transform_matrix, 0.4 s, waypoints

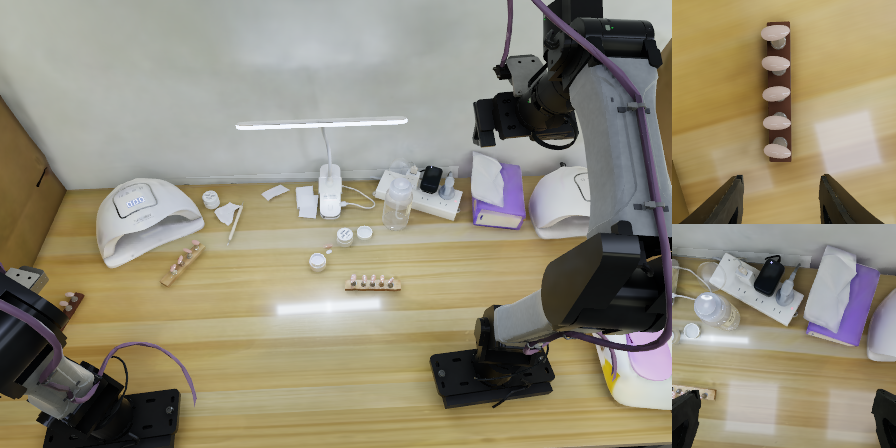R 269 -351 316, 47 0 -88, 0 -100 0, 90. L 159 462 74, 35 -6 -93, -34 -94 -7, 38. Camera -222 -15 781, 60 -8 -79, -13 -99 0
right matrix: 0.882 0.002 0.471 0.269 0.004 -1.000 -0.002 -0.351 0.471 0.004 -0.882 0.316; gripper: 0.090
left matrix: 0.871 -0.344 0.351 0.159 -0.346 -0.936 -0.061 0.462 0.350 -0.068 -0.934 0.074; gripper: 0.038

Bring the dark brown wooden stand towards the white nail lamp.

left matrix: 0.875 -0.339 0.345 0.158 -0.338 -0.939 -0.066 0.470 0.346 -0.059 -0.936 0.018
